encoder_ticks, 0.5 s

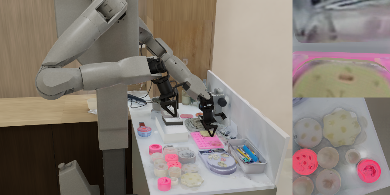R joints 49 -28 -20 141 -85 -54 -59, 255 -381 347, 39 -14 -91, -34 -94 0, 89. L joints 45 15 -91 -51 113 28 -42, 571 29 23, 16 0 -99, 0 -100 0, 72. Torso joints -54. Base. Camera -90 -1742 918, 15 93 -34, 99 -16 0
2607,1732,1821,3655,1084,1429,1374,89,2561,2218,1018,1468,3334,2369,1573,72,-54,0,0,2048

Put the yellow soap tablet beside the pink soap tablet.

2610,1715,1833,3650,1083,1452,1374,89,2567,2256,1027,1375,3358,2368,1510,66,-50,0,0,2048
